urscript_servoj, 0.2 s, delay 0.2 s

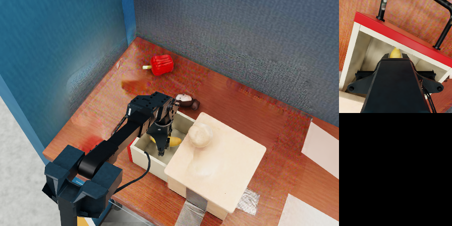R joints 11 18 16 -1 57 -108, 327 59 51, 1 1 -100, 87 50 1, 22. Camera 4 -193 879, 40 30 -87, 59 -81 0
servoj([0.1877, 0.3080, 0.2822, -0.0244, 0.9934, -1.8790])
rq_move(154)

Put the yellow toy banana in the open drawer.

servoj([0.1883, 0.3247, 0.2882, -0.0287, 0.9838, -1.8759])
rq_move(82)
